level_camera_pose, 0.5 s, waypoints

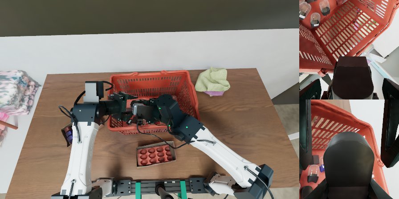R -32 603 287, -68 47 57, 15 -67 73, 37. L -64 586 277, 75 56 36, 12 -64 76, 67. Camera 916, 0 89 46, 100 0 0
R492651322432547557515433573037 L484647319575556536512436576067

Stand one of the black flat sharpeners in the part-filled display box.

R492651322432547557515433573027 L483647320573557537511436576037
